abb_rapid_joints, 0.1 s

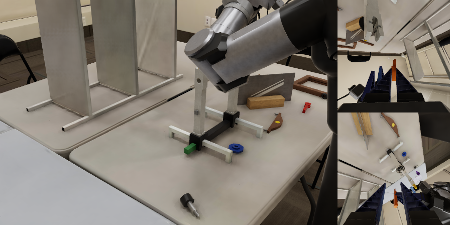R joints -98 -80 84 -84 -134 73 57, 412 -192 331, -4 46 -89, -81 51 30, 43. L joints -62 22 -40 -117 29 81 -114, 436 -131 340, 59 -53 -61, 76 63 17, 13. Camera -206 912 640, 58 -68 -45, -76 -65 0
T_ROB_R: MoveAbsJ [-97.6,-80.1,83.7,-84.3,-134.2,73.0,57.1], vmax, fine, tool0;
T_ROB_R: g_MoveTo 42.9;
T_ROB_L: MoveAbsJ [-62.3,22.4,-40.1,-117.0,29.3,80.6,-114.4], vmax, fine, tool0;
T_ROB_L: g_MoveTo 13.2;

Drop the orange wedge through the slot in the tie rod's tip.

T_ROB_R: MoveAbsJ [-98.0,-80.1,83.4,-84.1,-134.1,73.0,58.4], vmax, fine, tool0;
T_ROB_R: g_MoveTo 43.0;
T_ROB_L: g_MoveTo 0.0;
